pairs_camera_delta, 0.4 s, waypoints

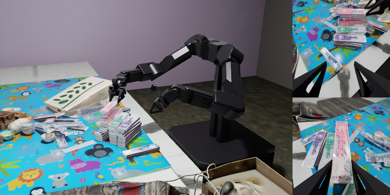R -199 24 1865, -21 83 -52, -97 -9 24, 48. L 40 64 1634, -68 60 43, 28 -32 90, 72. Camera 853, 0 -94 -34

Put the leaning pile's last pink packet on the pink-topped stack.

R: position x=+0 y=+4 z=+2 rotation rx=+0.1 ry=+0.0 rz=-0.2 grip=-13 | L: position x=+0 y=+1 z=+0 rotation rx=+0.1 ry=-0.5 rz=+0.3 grip=-1
